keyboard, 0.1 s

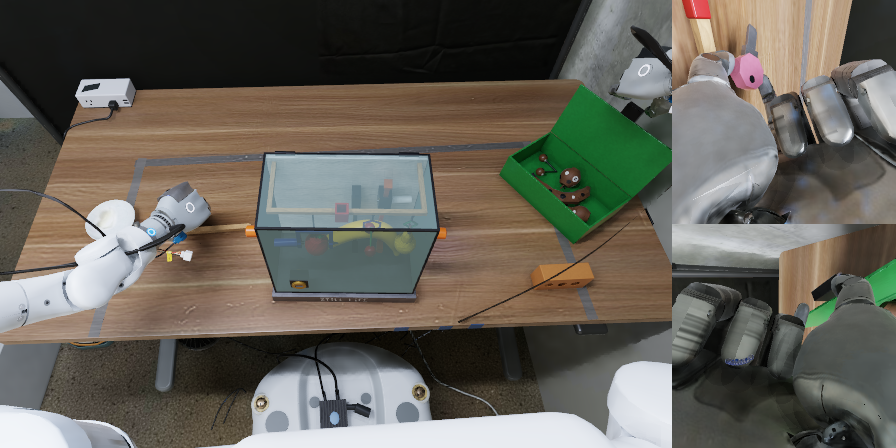R 602 601 637, 64 64 42, 55 -1 -83, 34, tips -63 -143 230, -61 -185 230, -28 -145 132, -7 -147 129, 13 -153 122. L -336 815 500, -54 69 48, 52 -18 84, 28, tips -67 148 218, -68 188 219, -33 152 123, -12 153 120, 8 160 113. Camera 868, 0 86 51, 100 0 0

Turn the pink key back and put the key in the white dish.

R> z2 L> a17 r3 w1 k1 q2 l1 x28
